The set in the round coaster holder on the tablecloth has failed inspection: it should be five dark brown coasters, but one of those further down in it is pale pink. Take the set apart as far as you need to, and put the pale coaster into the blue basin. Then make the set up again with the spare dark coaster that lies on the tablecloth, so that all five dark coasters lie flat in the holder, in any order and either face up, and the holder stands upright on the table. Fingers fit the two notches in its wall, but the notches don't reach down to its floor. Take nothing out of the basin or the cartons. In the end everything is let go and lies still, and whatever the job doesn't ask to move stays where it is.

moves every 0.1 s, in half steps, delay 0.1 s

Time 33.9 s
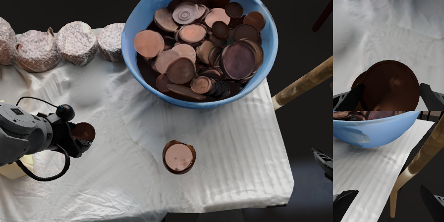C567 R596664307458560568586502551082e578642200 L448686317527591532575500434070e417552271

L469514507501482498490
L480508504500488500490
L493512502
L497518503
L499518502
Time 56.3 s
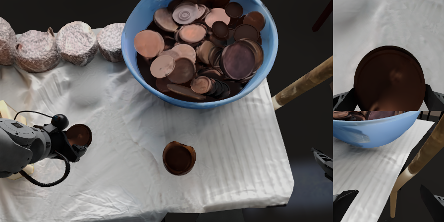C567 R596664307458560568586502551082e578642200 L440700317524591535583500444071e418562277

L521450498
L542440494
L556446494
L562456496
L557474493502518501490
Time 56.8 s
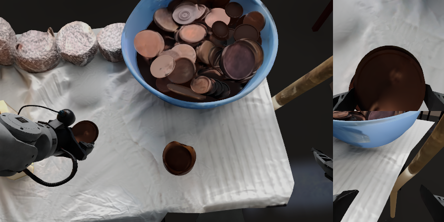C567 R596664307458560568586502551082e578642200 L449688315523591535583500445071e421553275

L549486492502534501490
L549496492500536500490
L556498494500536500490
L561500492500538500490
L562500490500538500490
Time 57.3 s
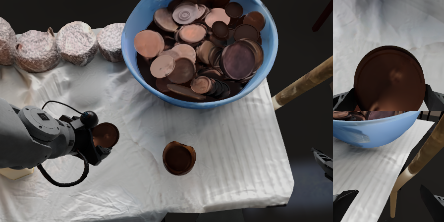C567 R596664307458560568586502551082e578642200 L462686313532591528567500425071e427550277

L562500490500538500490
L562500490500536500490
L562500490500536500490
L562500490500538500490
L562500490500538500490
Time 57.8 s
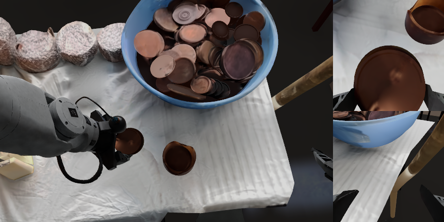C567 R596664307458560568586502551082e578642200 L479686310540591514534500406071e438550282

L562500490502538501490
L562502490502538501490
L564502489500538500490
L564500491500538500490
L557500491500534500490
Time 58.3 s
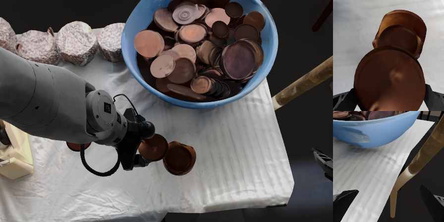C567 R596664307458560568586502551082e578642200 L494686307542591502504500400071e448552286

L537500495500522500490
L528500496500518500490
L528500496500518500490
L531500495501516498490
L524500497501514498490
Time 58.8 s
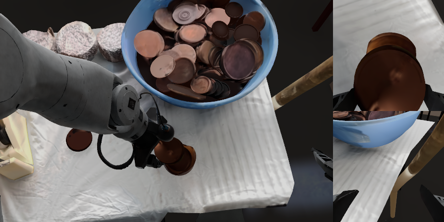C567 R596664307458560568586502551082e578642200 L504686306541591492481500402071e455553287

L518500497500512500490
L513500498500508500490
L511500497500508500490
L511500499500508500490
L513500500500506500490
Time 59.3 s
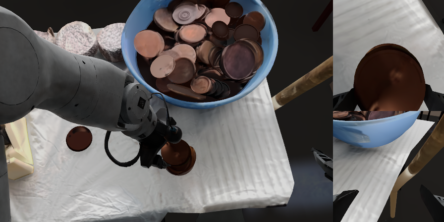C567 R596664307458560568586502551082e578642200 L509686305541591488472500404071e459554288

L511500499500506500490
L509500499500506500490
L504500499
hold
hold
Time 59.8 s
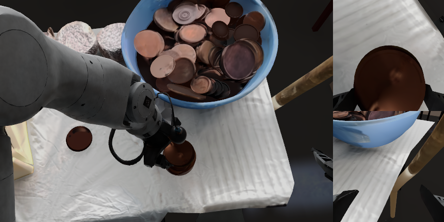C567 R596664307458560568586502551082e578642200 L511686304540591486468500405071e460555288

hold
L500510500
L497518501
L496524501
L497524501
L498520499
L498512499
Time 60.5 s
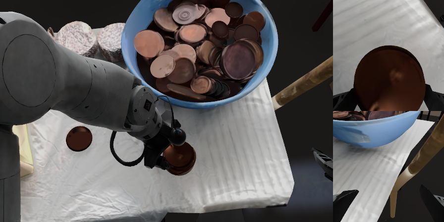C567 R596664307458560568586502551082e578642200 L511690304540590486468500405071e461558289

L498510499
L497510501
L497512501
L497512501
L497512501
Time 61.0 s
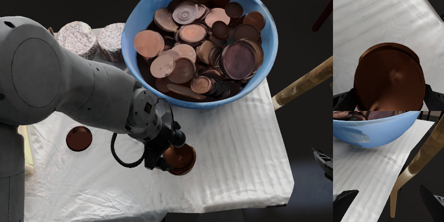C567 R596664307458560568586502551082e578642200 L511693304540590486468500405071e461561290

L497510501
L497506501
hold
hold
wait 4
L500500500500500500514
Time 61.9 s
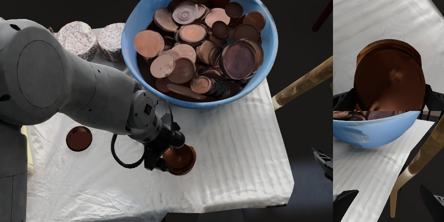C567 R596664307458560568586502551082e578642200 L511694304540590486468500405071e462562291

L500500500500500500512
L500500500500500500509
hold
hold
hold
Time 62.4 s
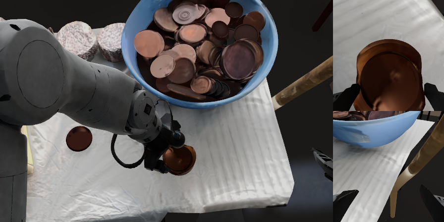C567 R596664307458560568586502551082e578642200 L511694304540590486468500405081e461562290

hold
L500480500
L500460500
L495452503
L488454505
L468474509500482500500
L450492512500468500500
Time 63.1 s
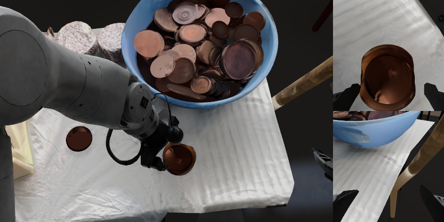C567 R596664307458560568586502551082e578642200 L509686305541590487470500405081e459555288

L432504508499464502500
L430504510500462500500
L428504509500462500500
L426504508500464500500
L428504509498464499500
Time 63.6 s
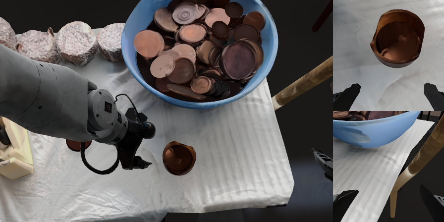C567 R596664307458560568586502551082e578642200 L494687307543591500498501400081e449553286

L430504510498464499500
L430504510500464500500
L431506508500464500500e443502482
L431506508500462500500e443504480
L430506510498462499500
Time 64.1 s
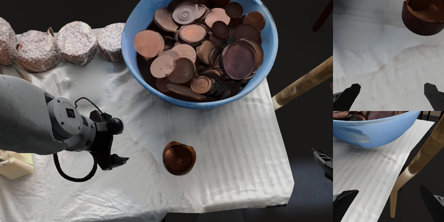C567 R596664307458560568586502551082e578642200 L474688311540591515533501406081e435552282

L429506507498464499500
L428504509500464500500
L431504508500464500500
L434504511501464498500
L461502505501478498500
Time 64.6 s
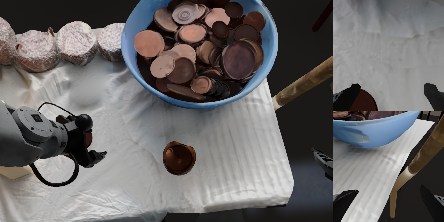C567 R596664307458560568586502551082e578642200 L456690313533591526562500422081e424553278

L465502506500482500500
L462502507500480500500
L458502506500480500500
L472502504500484500500
L475502505500488500500
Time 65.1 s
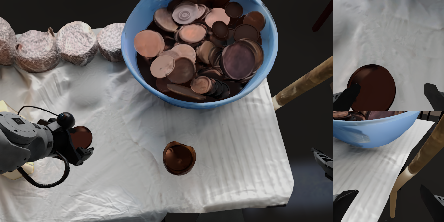C567 R596664307458560568586502551082e578642200 L447691314528591531574500433081e419554275

L480502502500490500500
L480502502500490500500
L485500500498492499500
L485500500498492499500
L489500503500494500500
